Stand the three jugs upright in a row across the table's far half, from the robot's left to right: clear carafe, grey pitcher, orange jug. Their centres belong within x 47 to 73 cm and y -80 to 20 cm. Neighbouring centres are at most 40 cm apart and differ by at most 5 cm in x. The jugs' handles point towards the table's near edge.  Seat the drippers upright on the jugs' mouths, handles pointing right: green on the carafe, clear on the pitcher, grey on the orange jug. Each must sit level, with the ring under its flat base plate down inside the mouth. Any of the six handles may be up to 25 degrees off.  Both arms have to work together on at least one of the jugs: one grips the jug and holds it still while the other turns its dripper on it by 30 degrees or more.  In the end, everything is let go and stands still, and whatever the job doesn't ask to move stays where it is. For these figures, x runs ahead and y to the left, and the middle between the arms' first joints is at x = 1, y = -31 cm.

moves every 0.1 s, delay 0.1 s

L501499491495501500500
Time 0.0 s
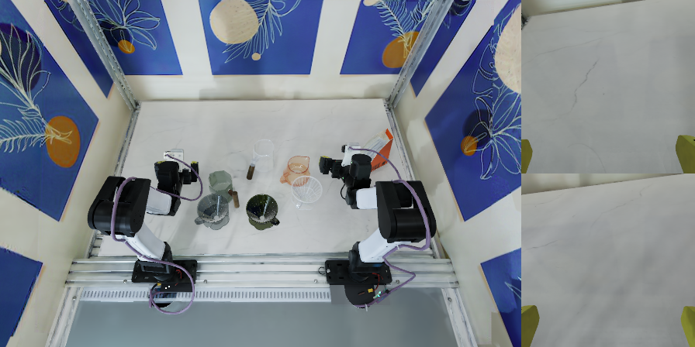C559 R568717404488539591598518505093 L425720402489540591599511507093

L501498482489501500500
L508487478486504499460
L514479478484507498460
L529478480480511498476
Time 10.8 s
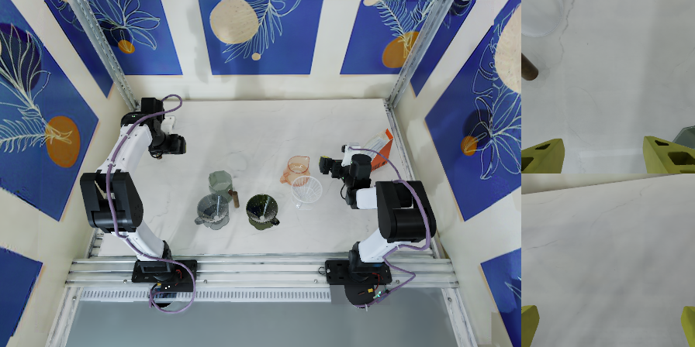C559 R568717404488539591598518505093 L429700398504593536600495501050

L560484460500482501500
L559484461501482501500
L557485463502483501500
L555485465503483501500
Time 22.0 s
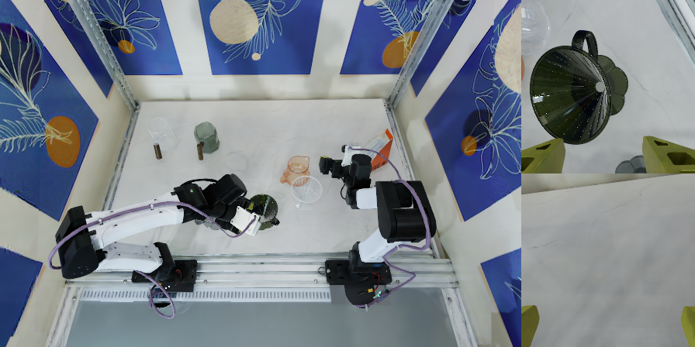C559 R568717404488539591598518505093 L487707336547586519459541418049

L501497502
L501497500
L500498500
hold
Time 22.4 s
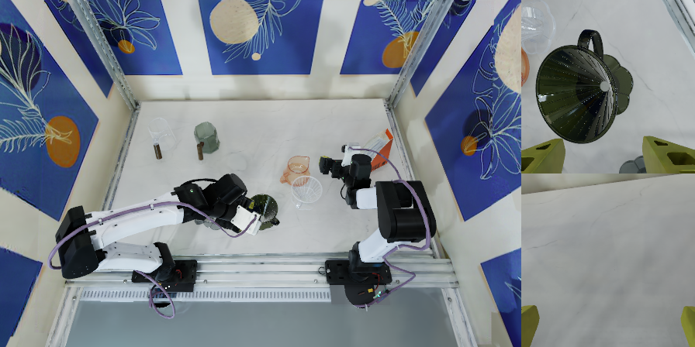C559 R568717404488539591598518505093 L488706337548585521460542419049

L500498500
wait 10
L501499499500496500500
L502499499500493500500
L505501497501491499500
L508503496501491499500
L510506498502493499500
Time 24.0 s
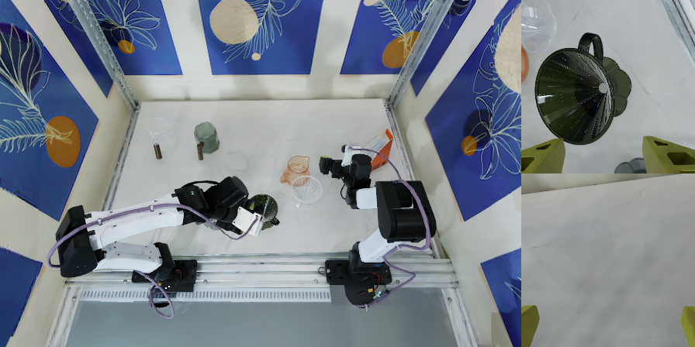C559 R568717404488539591598518505093 L489706335548585522464542417049

L510510500501495499500
L511516505501496500500
L512523507501498501500
L515532509
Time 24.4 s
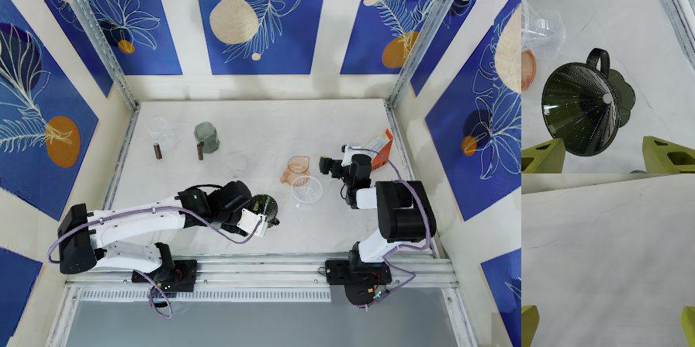C559 R568717404488539591598518505093 L493706335550583524469544415049

L517537510502500501500
L516539510501500501500
L514538509501500502500
L509528507
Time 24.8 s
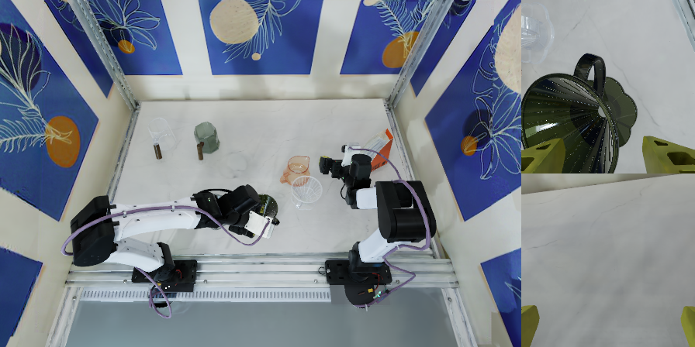C559 R568717404488539591598518505093 L497716336548584524469542415049

L504521505501499502500
L500515503
L498513502501500503500
L496514501500500504500
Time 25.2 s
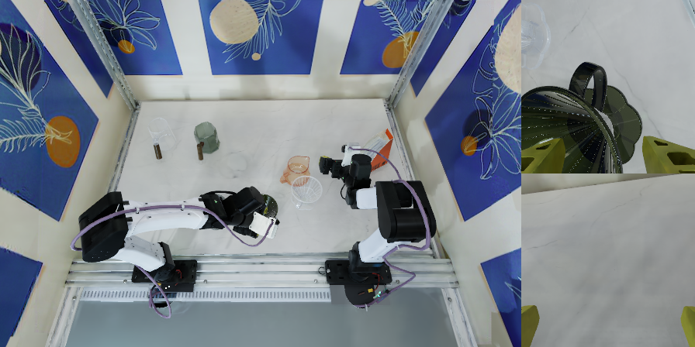C559 R568717404488539591598518505093 L499719338549583524469543415049

L495514501500500504500
L495514500500500504500
L495514500500500504500
L495512500500500504460
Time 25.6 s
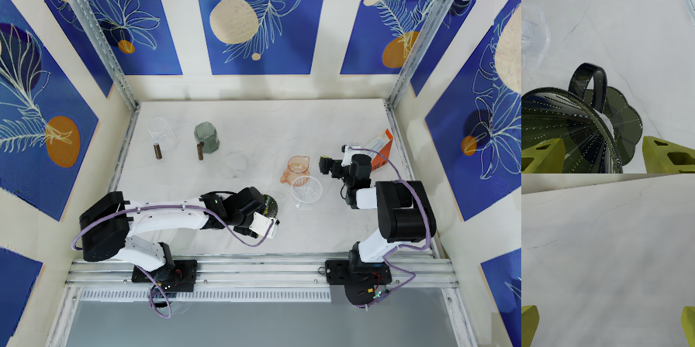C559 R568717404488539591598518505093 L499720338549584524469543415049

L497507501500500503460
L499502501501500501469
L500500501501500500490
L498502499500500502495
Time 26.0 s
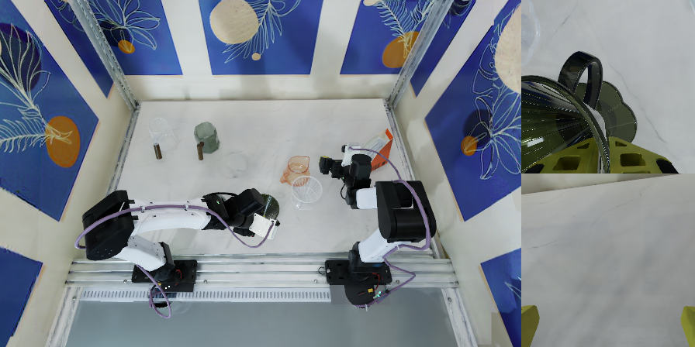C559 R568717404488539591598518505093 L499722338547585525468542415005

L497502499499500502495
L494495497499500503495
L492487496498500505495
L491472497498500505495
L490458498498500505495
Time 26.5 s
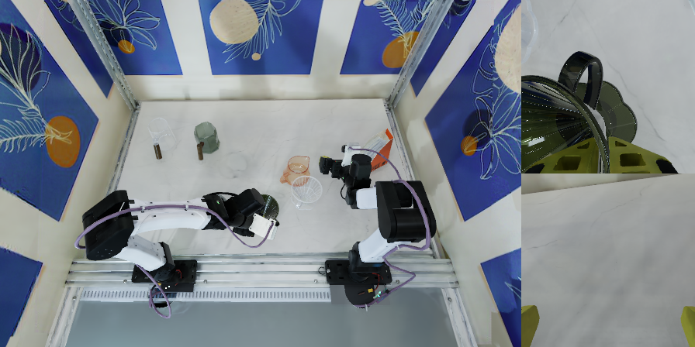C559 R568717404488539591598518505093 L498722338545586524467541415005

L489445508499498502495
L486437516500497499495
L475440533500496498495
L465445544499495499495
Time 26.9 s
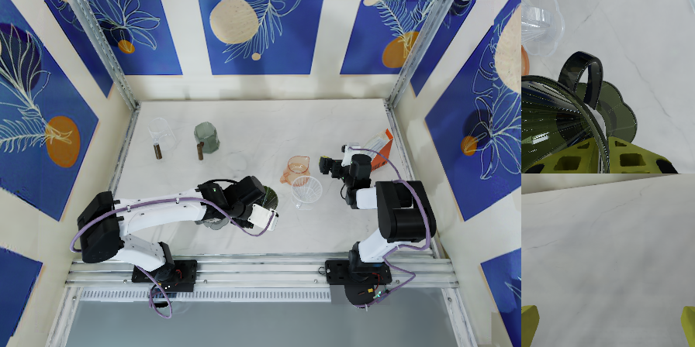C559 R568717404488539591598518505093 L496709342543587526470541414005

L458453551498495499495
L458457550498497498495
L457464549498498498495
L457470549497498499495
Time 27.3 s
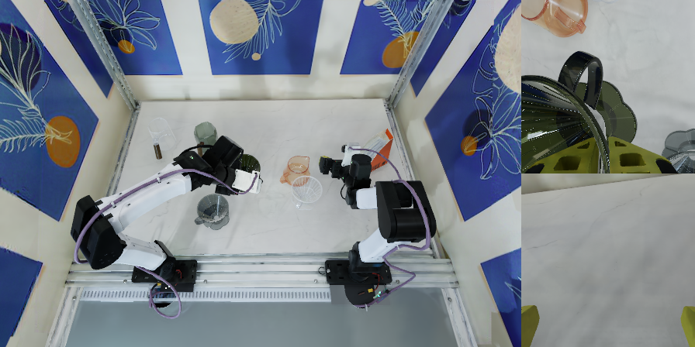C559 R568717404488539591598518505093 L483695364540585534483543411005

L456476548496498499495
L455477548496498498495
L452478545497498497495
L450479544497498497495
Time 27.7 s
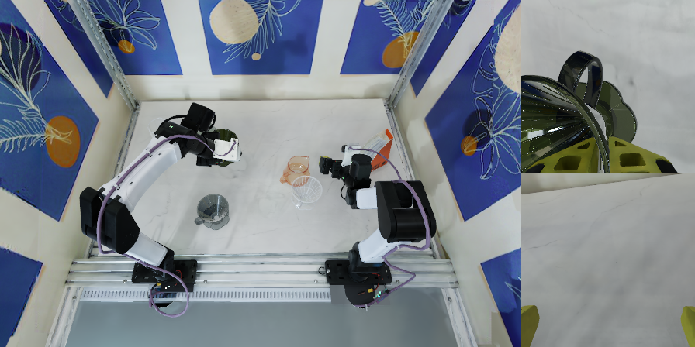C559 R568717404488539591598518505093 L467689385534586538493543410005

L448480540497498496495
L447482539497498496495
L445484535497497496495
L444486533497497496495
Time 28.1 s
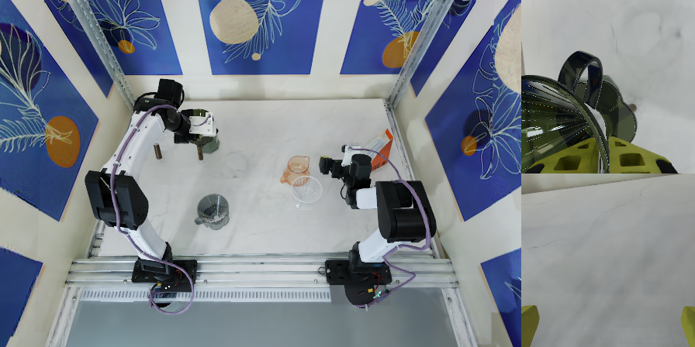C559 R568717404488539591598518505093 L447685404530586541503543410005

L443489530497496495495
L441491528497496495495
L442494526497495495495
L442496524497495495495
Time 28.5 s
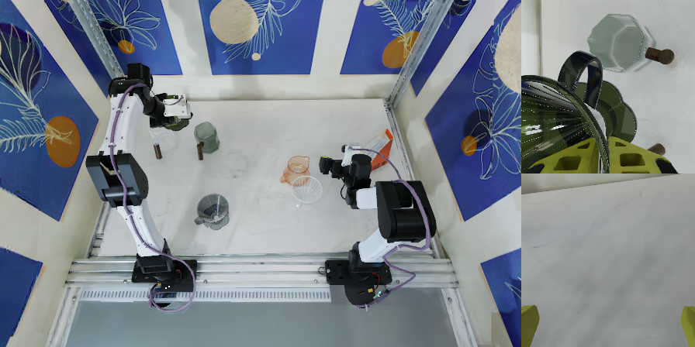C559 R568717404488539591598518505093 L424683420524586545513543411005

L450500522498496495495
L456503520499497495495
L473510510498498494495
L486515503498499493495
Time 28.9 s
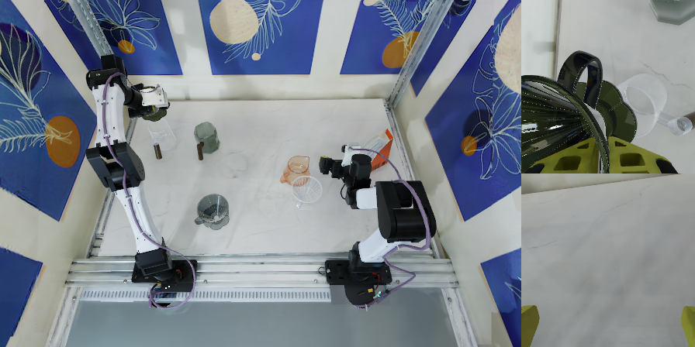C559 R568717404488539591598518505093 L403685432519586548521545413005

L500510495497501493495
L505504496499503494495
L506498498501503495495
L506498498501503495495
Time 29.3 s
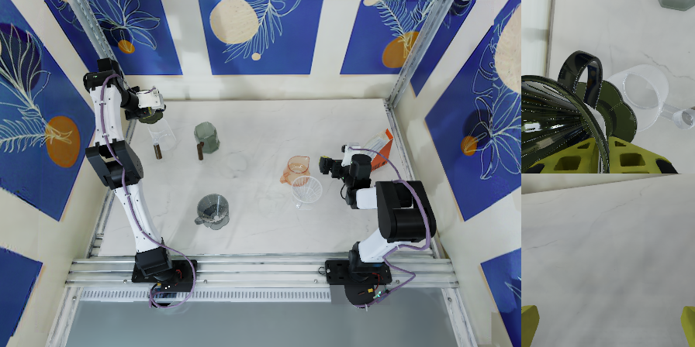C559 R568717404488539591598518505093 L400689432519587546523542412005

L506497498501502495495
L506495499502502495495
L505495499502502495495
L503495499501501497495
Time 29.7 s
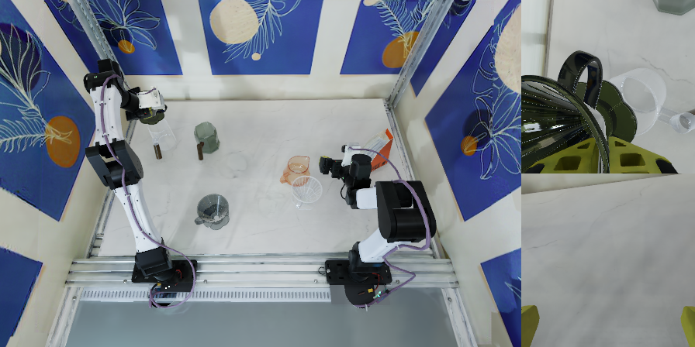C559 R568717404488539591598518505093 L401690432522586545523541412005

L502494500
L501495500
L501495500
L501496500
